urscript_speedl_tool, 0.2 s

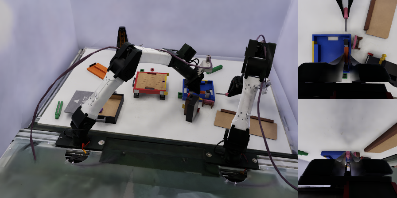R 404 817 1036, -18 98 2, -11 0 -99, 13. L 248 804 1051, 76 64 -8, -11 1 -99, 14. Camera 863, 0 63 77, 100 0 0

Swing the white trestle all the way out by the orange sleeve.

speedl(in_tool([-0.030, -0.001, 0.004, 0.00, 0.00, 0.00]), a=5) # right
rq_move(255) # right
speedl(in_tool([0.000, 0.000, 0.000, 0.00, 0.00, 0.00]), a=5) # left
rq_move(255) # left
